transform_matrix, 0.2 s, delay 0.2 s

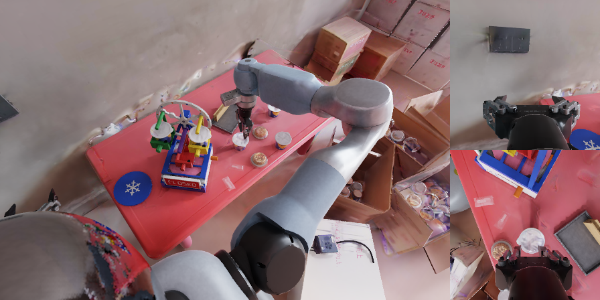R 413 -516 100, -1 -1 -100, 96 -26 -1, 39. L 532 191 220, 94 -17 -28, -17 -98 4, 104. Camera -22 -100 883, 44 -33 -83, -59 -81 0
right matrix: 0.265 0.964 -0.010 0.413 0.964 -0.265 -0.008 -0.516 -0.010 -0.007 -1.000 0.100; gripper: 0.039
left matrix: 0.281 -0.172 0.944 0.532 -0.015 -0.984 -0.175 0.191 0.959 0.036 -0.280 0.220; gripper: 0.104

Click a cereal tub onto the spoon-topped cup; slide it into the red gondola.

right matrix: 0.260 0.966 0.000 0.402 0.966 -0.260 0.001 -0.502 0.001 -0.001 -1.000 0.130; gripper: 0.076
